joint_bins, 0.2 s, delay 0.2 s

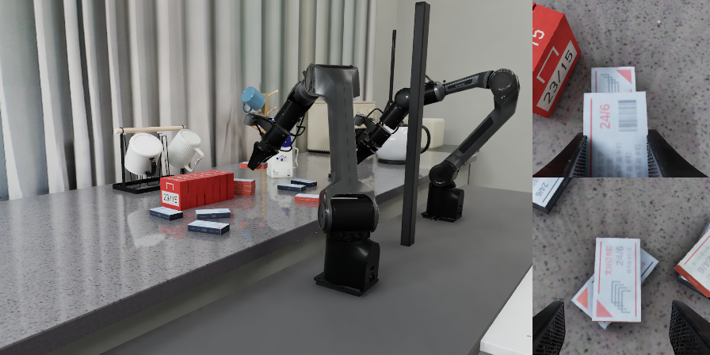R joints 6 57 -34 11 38 -19, 250 -259 81, 59 18 -79, 30 -95 1, 59. L joints -45 116 -96 34 64 -75, 405 56 88, 56 21 -80, 32 -95 -3, 35. Camera -344 999 261, 59 -79 -17, -80 -60 1

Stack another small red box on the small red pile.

127 129 128 127 129 128 152 128 128 127 128 128 128 61
